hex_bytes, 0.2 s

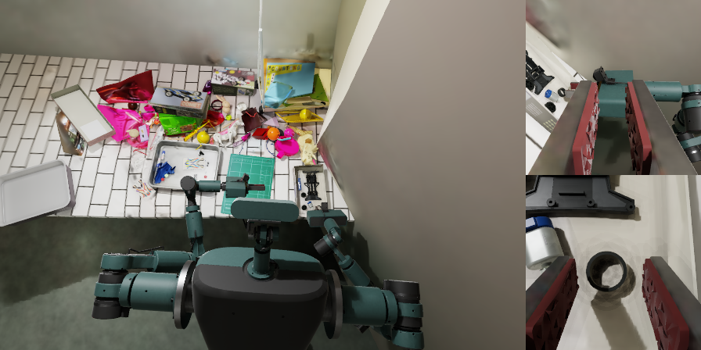R 279 1289 304, -2 82 57, 100 0 3, 29. L 9 1108 348, 99 12 2, 11 -81 -57, 12. Camera 1324, 1 94 34, 100 -1 0

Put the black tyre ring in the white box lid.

8498175A0800800800ACD800800800800800800DEA
